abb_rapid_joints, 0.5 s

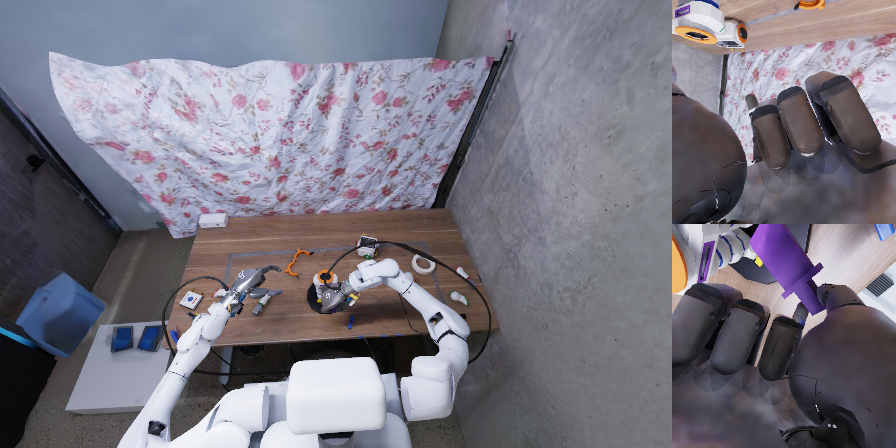R joints -17 -41 -45 -108 -33 58 57, 392 -18 136, 14 -13 -98, -22 -97 9, 14, tips -42 -143 233, -42 -169 237, -20 -140 138, -1 -142 133, 16 -149 128. L joints 92 59 -22 -123 5 -15 -4, 455 200 274, 21 -62 -75, 98 10 19, 71, tips -95 123 213, -96 208 218, -43 152 124, -25 150 119, -8 162 111. Camera -118 13 1284, 65 -4 -76, -6 -100 1
T_ROB_R: MoveAbsJ [-17.3,-41.4,-44.7,-108.1,-33.2,58.0,57.5], vmax, fine, tool0;
T_ROB_R: g_MoveTo 14.1;
T_ROB_R: Set_thumb [-41.6,-143.4,233.0];
T_ROB_R: Set_index [-42.5,-168.7,237.4];
T_ROB_R: Set_middle [-19.6,-140.0,138.0];
T_ROB_R: Set_ring [-0.9,-141.8,133.2];
T_ROB_R: Set_little [16.1,-149.3,128.0];
T_ROB_L: MoveAbsJ [92.4,58.8,-22.3,-122.7,4.7,-14.9,-4.5], vmax, fine, tool0;
T_ROB_L: g_MoveTo 70.7;
T_ROB_L: Set_thumb [-94.8,122.7,213.0];
T_ROB_L: Set_index [-95.8,208.4,218.1];
T_ROB_L: Set_middle [-42.8,152.4,124.0];
T_ROB_L: Set_ring [-25.0,150.0,118.6];
T_ROB_L: Set_little [-8.5,161.7,111.4];

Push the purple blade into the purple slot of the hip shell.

T_ROB_R: MoveAbsJ [-16.4,-38.5,-44.8,-109.7,-38.5,63.1,50.7], vmax, fine, tool0;
T_ROB_R: g_MoveTo 0.0;
T_ROB_R: Set_thumb [-41.7,-143.4,233.1];
T_ROB_R: Set_index [-42.6,-169.0,237.6];
T_ROB_L: g_MoveTo 73.4;
T_ROB_L: Set_thumb [-94.7,122.9,213.1];
T_ROB_L: Set_index [-95.6,208.0,218.1];
T_ROB_L: Set_middle [-42.8,152.4,124.1];
